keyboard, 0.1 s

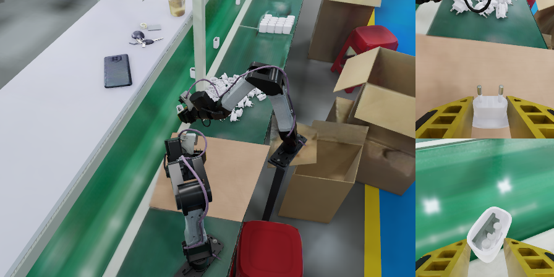R -112 1042 1050, -68 51 53, 60 -2 80, 33. L -38 1020 789, 42 54 73, 91 -30 -29, 32. Camera 1102, 0 76 65, 100 0 0

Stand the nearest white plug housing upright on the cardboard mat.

R> d12 f3 s18 q7 x6 L> a2 i2 e1 x5
